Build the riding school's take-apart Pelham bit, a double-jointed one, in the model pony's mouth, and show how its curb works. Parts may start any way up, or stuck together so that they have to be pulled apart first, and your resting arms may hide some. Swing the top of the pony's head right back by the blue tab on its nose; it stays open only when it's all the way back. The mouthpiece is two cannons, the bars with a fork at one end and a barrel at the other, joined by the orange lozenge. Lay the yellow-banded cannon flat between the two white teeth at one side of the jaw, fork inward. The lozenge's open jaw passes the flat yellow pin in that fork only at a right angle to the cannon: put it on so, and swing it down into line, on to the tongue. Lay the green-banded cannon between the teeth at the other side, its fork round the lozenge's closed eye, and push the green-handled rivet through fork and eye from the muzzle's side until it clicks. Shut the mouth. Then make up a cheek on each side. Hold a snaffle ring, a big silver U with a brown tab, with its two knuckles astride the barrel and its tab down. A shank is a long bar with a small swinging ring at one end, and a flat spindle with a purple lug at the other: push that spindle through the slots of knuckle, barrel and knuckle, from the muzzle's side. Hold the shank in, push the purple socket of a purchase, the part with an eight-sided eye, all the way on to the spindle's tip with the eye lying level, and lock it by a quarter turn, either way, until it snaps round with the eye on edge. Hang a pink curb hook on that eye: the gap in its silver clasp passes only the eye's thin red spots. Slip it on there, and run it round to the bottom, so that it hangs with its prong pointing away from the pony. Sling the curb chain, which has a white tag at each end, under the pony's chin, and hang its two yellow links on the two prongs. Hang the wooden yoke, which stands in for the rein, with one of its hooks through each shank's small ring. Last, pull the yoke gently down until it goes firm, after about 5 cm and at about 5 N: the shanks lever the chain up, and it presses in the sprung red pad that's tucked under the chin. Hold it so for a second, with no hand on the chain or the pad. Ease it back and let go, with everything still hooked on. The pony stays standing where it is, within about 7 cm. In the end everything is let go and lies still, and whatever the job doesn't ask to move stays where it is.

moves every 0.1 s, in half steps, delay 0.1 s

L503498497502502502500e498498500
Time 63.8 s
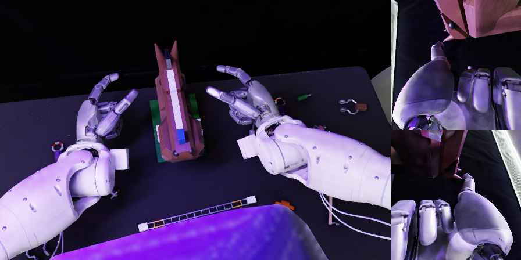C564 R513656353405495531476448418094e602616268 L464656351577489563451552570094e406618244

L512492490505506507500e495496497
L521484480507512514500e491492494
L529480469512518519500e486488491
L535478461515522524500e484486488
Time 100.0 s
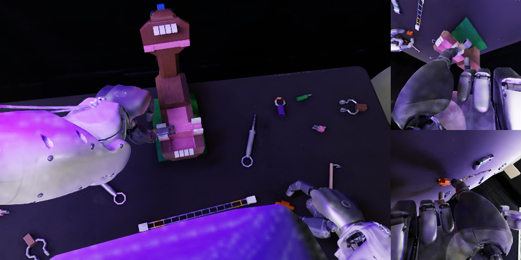C564 R558693292447583518467500406037e631600235 L477654326515599504479500598026e434546259

R498506500500500500494
R500506500
R500508500
R498506500
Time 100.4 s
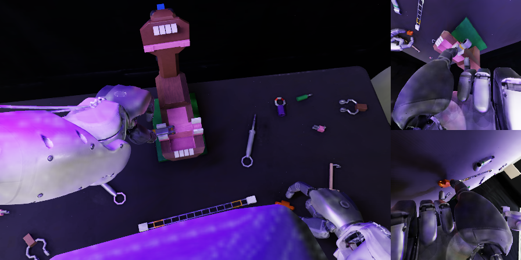C564 R558694292447583518467500406031e630601236 L477654326515599504479500598026e434546259

R498504500
R500504500
R500504500
R500504500
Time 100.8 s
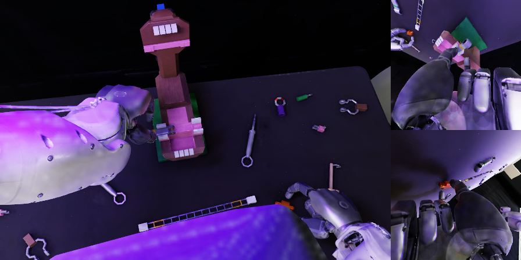C564 R558695292447583518467500406031e630601236 L477654326515599504479500598026e434546259

R498504500
R498504500e500510492
R500504500e500508492
R501506496
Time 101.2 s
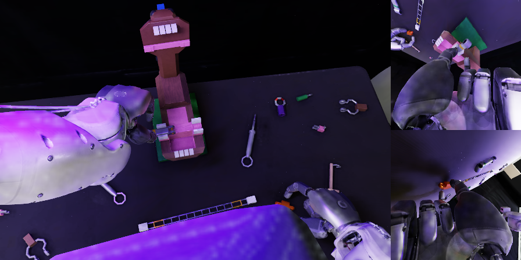C564 R557696293447583518467500406031e630603236 L477654326515599504479500598026e434546259

R500504500
R500504500
R500504500502500500495
R498504500502500500495
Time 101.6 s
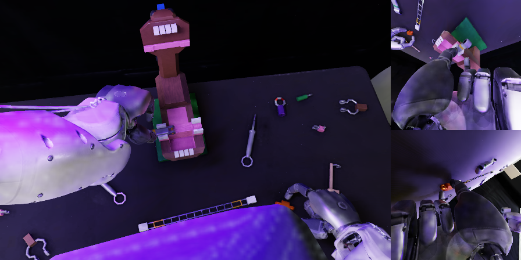C564 R558697292447583519467500406030e630603236 L477654326515599504479500598026e434546259

R498504500
R500504500
R500504500
R500500500
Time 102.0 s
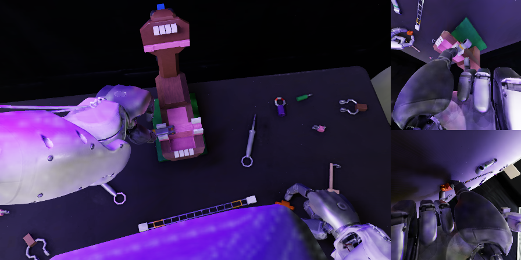C564 R557697293447583519467501405026e630604236 L477654326515599504479500598026e434546259

hold
R500500498
hold
R502500500500500500485
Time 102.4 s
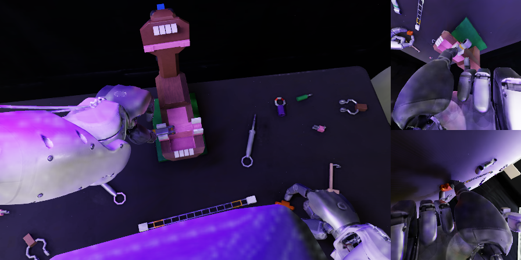C564 R557697292447583519467501406026e630604236 L477654326515599504479500598026e434546259

R502500500502500500485
R500500500502500500493
R500500500500500500493
R500500500500500500493
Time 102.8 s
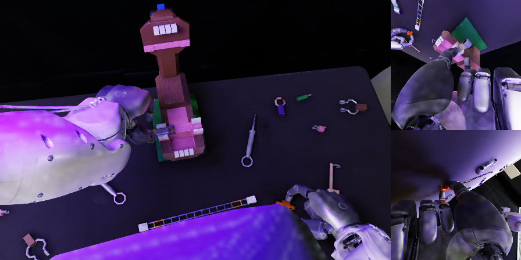C564 R558697292447583519467501406020e630603236 L477654326515599504479500598026e434546259

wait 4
R500482500
R500466500
R502460502
R502460500
R504478501
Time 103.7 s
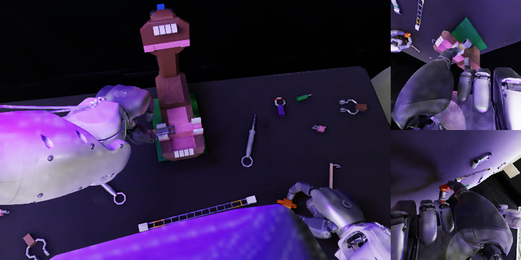C564 R557690292447582519467501406020e631600233 L477654326515599504479500598026e434546259

R502496500
hold
hold
R489502502500496500490e499504504
R461506502498488500490e493520515
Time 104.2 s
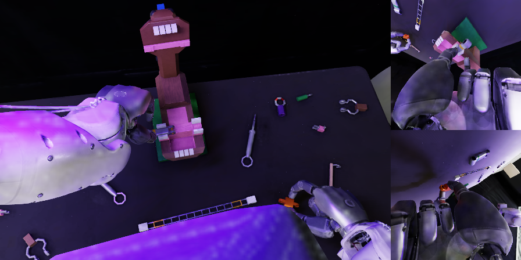C564 R557688292447583519468501405020e631599233 L477654326515599504479500598026e434546259

R420510501498476500490e483540529
R388512498500468502490e473560537
R364510497500466502490e462578541
R349502496502466502490e451590538
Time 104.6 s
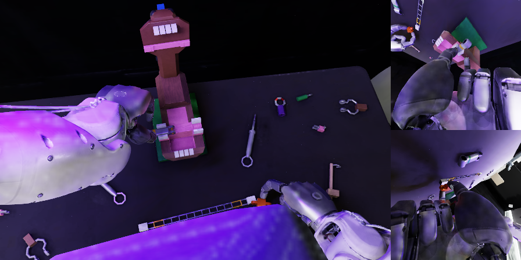C564 R542690293444583510483501401020e628606238 L477654326515599504479500598026e434546259

R343492497503470503490e439598528
R349486498503476503490e427604515
R362478503503484503490e420600501
R383472511502492502490e416592490
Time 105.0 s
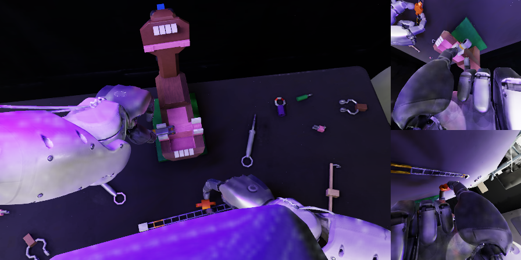C564 R505688293443582499507503400019e613629243 L477654326515599504479500598026e434546259

R406472517e418582480
R429478517498504502490e424568473
R450484516496506501490e434552473
R469490512494506499490e450536477
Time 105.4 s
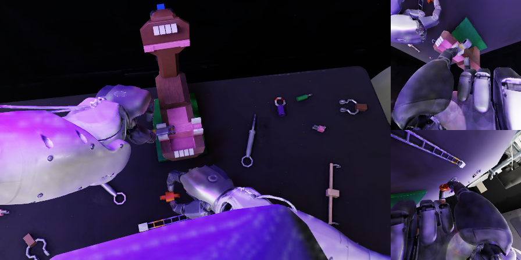C564 R487683297442582498507503400019e597646240 L477654326515599504479500598026e434546259

R484496507e470520485
R493498503e489506494
hold
hold
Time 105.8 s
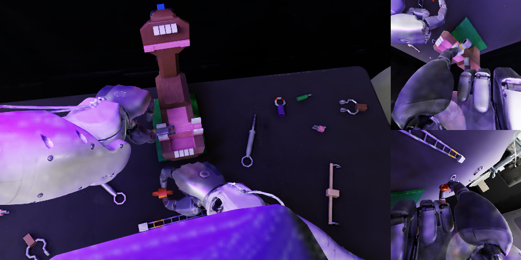C564 R484682298443582498505501400019e591650237 L477654326515599504479500598026e434546259

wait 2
R494510499
R488520499
R486520499
R488516499e478516479
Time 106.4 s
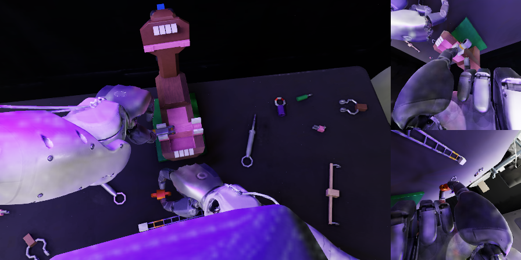C564 R482685298443582497505501400019e589651236 L477654326515599504479500598026e434546259

R490514500e475516474
R490516498
R490514500
R492510500
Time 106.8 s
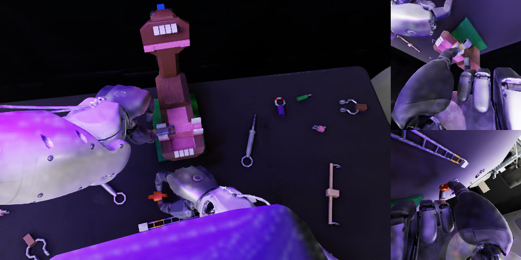C564 R480689298443582497505501400019e585653233 L477654326515599504479500598026e434546259

R496508501
R498510502e488506487
R498510502e488506487
R497510497
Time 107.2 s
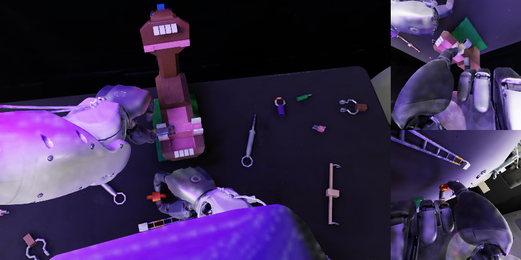C564 R479691298443582498505501400019e584654232 L477654326515599504479500598026e434546259

R498506500
R498506500
R498506500
R498504500
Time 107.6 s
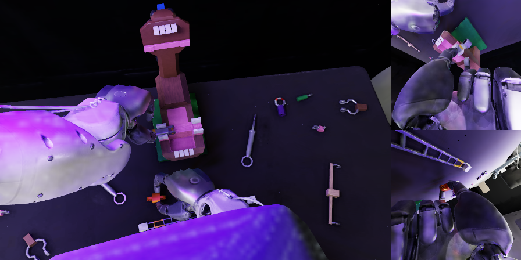C564 R479692298443582498505501400019e583654232 L477654326515599504479500598026e434546259

R500504500
R500506500
R500506502
R500506502
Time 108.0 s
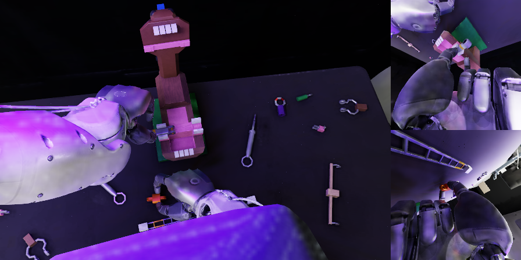C564 R479694298443582498505501400019e583654232 L477654326515599504479500598026e434546259

R500506500
R498506500
R498506500
R500504500
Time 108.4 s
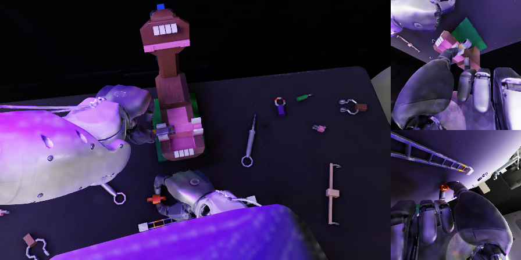C564 R479695298443582497505501400019e582655232 L477654326515599504479500598026e434546259

R500502500
hold
hold
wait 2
R500500500500500500518
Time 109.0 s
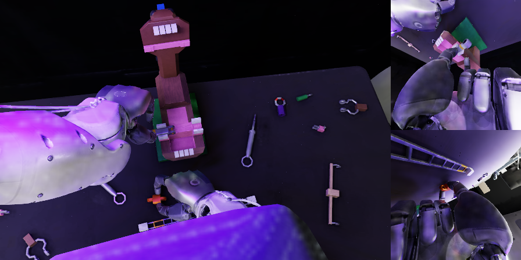C564 R479696298443582498505501400019e582655232 L477654326515599504479500598026e434546259

R500500500500500500518
R500500500500500500510
hold
hold
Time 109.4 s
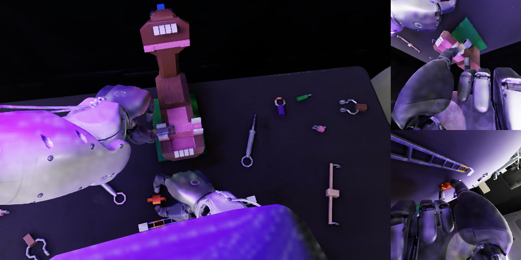C564 R479696298443582498505501400032e582654232 L477654326515599504479500598026e434546259

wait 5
Re504496509 Le498500500
R500468500
R502438502
R502462500
R502494500
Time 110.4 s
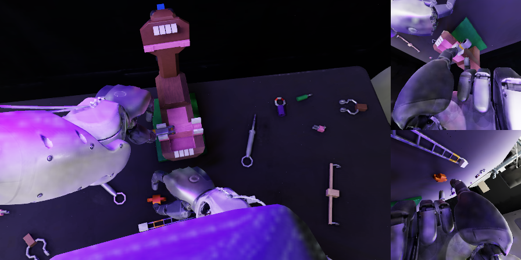C564 R479688298443582498505501400032e584654233 L477654326515599504479500598026e434547259

hold
hold
R506502499e508498500
R525508497500496500500e527492500
R549514492502490500500e549482498
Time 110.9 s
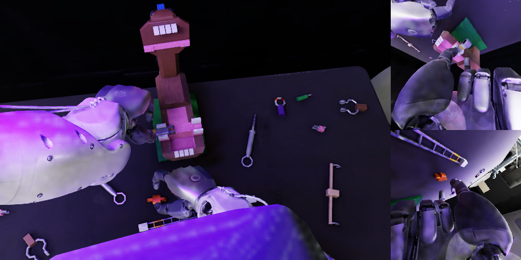C564 R480688298443582497506501400032e586653233 L477654326515599504479500598026e434547259

R572518489502486498500e568472496
R591516487502484498500e581460493
R602510481502482498500e590446493
R610504475501478496500e593434494
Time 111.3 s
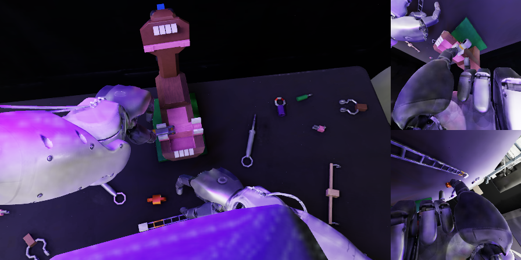C564 R497691295443582492518503402032e601646232 L477654326515599504479500598026e434547259

R613496469501476496500e590422491
R610486465501476496500e584414492
R603480461501476496500e573408491
R592474461499478496500e561408493
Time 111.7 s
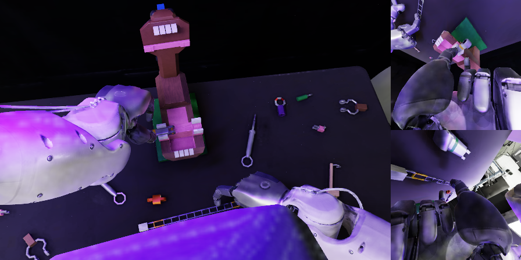C564 R520689288447583482536503407032e619629230 L477654326515599504479500598026e434547259

R579472464499480496500e546416494
R564474469499482496500e534428495
R546480475498486498500e523444499
R526488485498492500500e513466499
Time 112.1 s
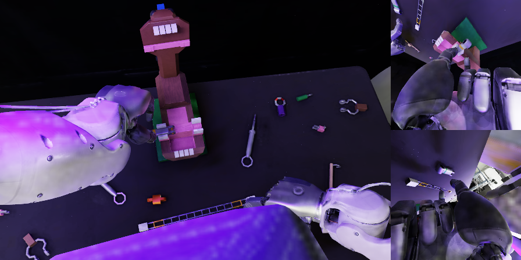C564 R534684281452584475548501413032e628613229 L477654326515599504479500598026e434547259

R509496496e504488499
hold
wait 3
R498506498
R495510497
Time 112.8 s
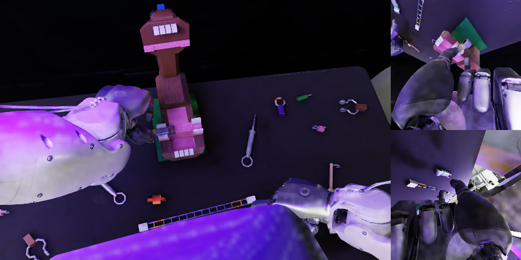C564 R537682279454584472552500414032e630610229 L477654326515599504479500598026e434547259

R493512496
R495512497
R495510497
R495508497
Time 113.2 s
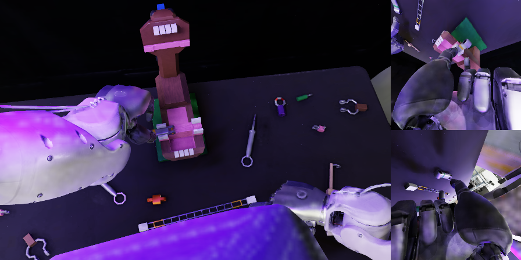C564 R536685278454584472552500414032e629612229 L477654326515599504479500598026e434547259

R494506499
R494506499
R497506497
R496506499
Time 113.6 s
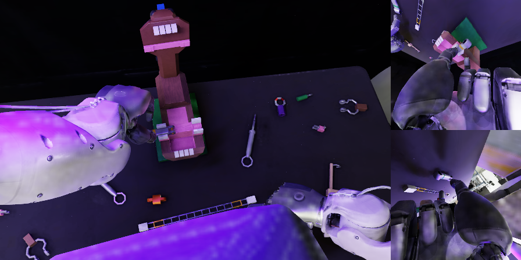C564 R535686278454584472552500414032e629613228 L477654326515599504479500598026e434547259

R496506499
R497506497
R496506499
R496506499
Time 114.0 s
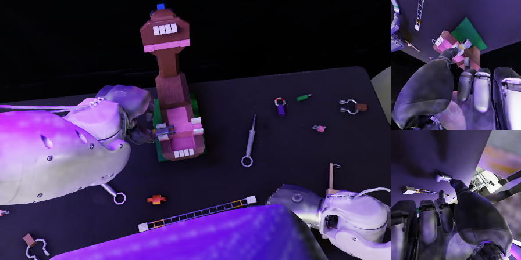C564 R535687277454584472552500414032e628614228 L477654326515599504479500598026e434547259

R496506499
R494506499
R494506499
R497506497
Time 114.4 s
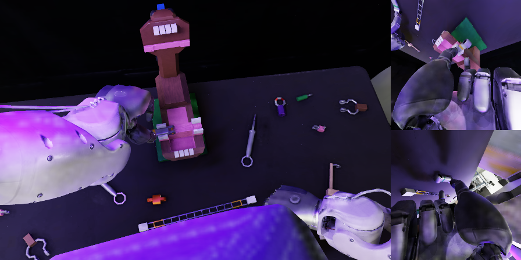C564 R534689277454584472552500414032e628615228 L477654326515599504479500598026e434547259

R498504500
hold
hold
hold
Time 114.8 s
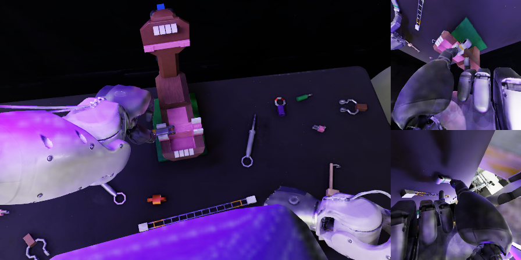C564 R534689277454584472551500414032e627616228 L477654326515599504479500598026e434547259

hold
L496498489501500496509
L493496478502500492509
L493494476504500491500
L495494474504500491500
L493494474504498493500
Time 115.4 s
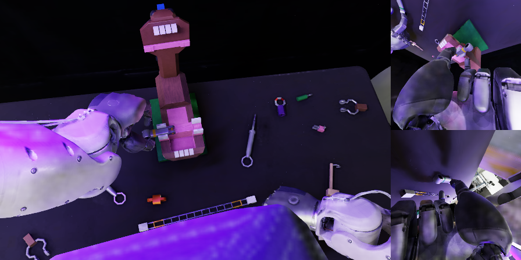C564 R533689277454584472552500414032e627616228 L476653322521598505479499598034e430546256

L493492476504498493500
L493492476504500491500
L494496480504500493500
L496506483e498498498
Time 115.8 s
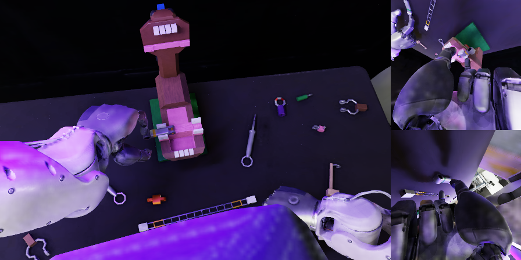C564 R533689277454584472552500414032e627616228 L475652316527596508479498598034e426545253

L498514481501500496500e502502502
L498516479501500494500
L496516479501500494500
L496516479
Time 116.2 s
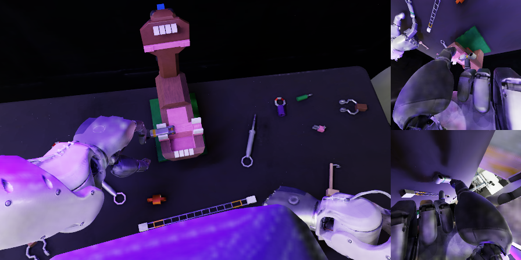C564 R533689277454584472552500414032e627616228 L475654312529595509478497598034e425545253

L496516479501502496500
L496516479501502494500
L499510487
L499514494e487516503
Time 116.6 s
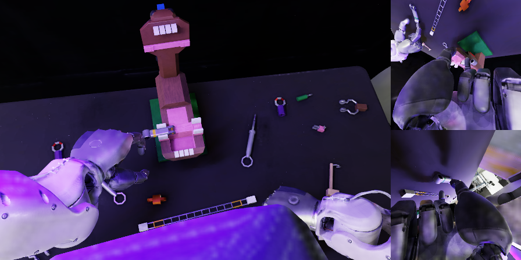C564 R533689277454584472552500414032e627616228 L474658307533594509479497598034e423548254

L501522494500502502500e488522508
L502526492
L500526490
L500526492500502500500
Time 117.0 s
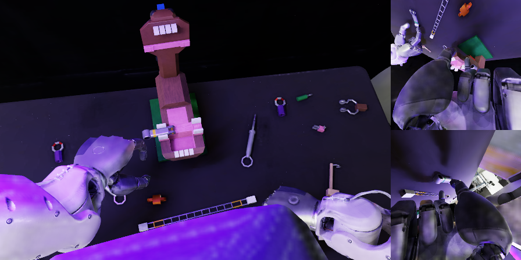C564 R533689277454584472552500414032e627616228 L474663306533594509480498598034e422552256

L502526492500504502500
L502526490
L499520494e487522505
L501520494498502502500e487522503
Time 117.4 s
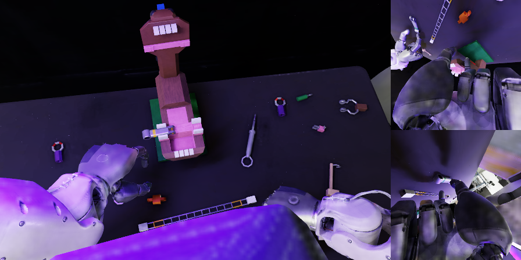C564 R533689277454584472552500414032e627616228 L474668304532594508482498598034e423555259

L504524493497502503500
L504526493499504504500
L504526493499504504500
L504526493499502504500
